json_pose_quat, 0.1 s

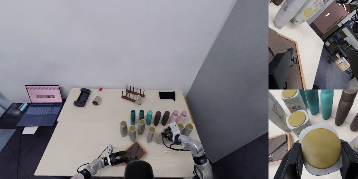R 323 -186 218, 65 45 -62, 48 -87 -13, 39. L 216 75 124, 25 -97 -2, -67 -18 72, 75. Camera -43 44 1009, 69 -4 -72, -4 -100 2
{"right": {"position": [0.323, -0.186, 0.218], "rotation": [0.164, -0.878, -0.197, -0.405], "gripper": 0.039}, "left": {"position": [0.216, 0.075, 0.124], "rotation": [0.614, 0.690, -0.180, 0.340], "gripper": 0.075}}

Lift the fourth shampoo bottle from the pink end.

{"right": {"position": [0.306, -0.184, 0.222], "rotation": [0.254, -0.862, -0.177, -0.402], "gripper": 0.015}, "left": {"position": [0.216, 0.075, 0.126], "rotation": [0.655, 0.705, -0.090, 0.258], "gripper": 0.076}}
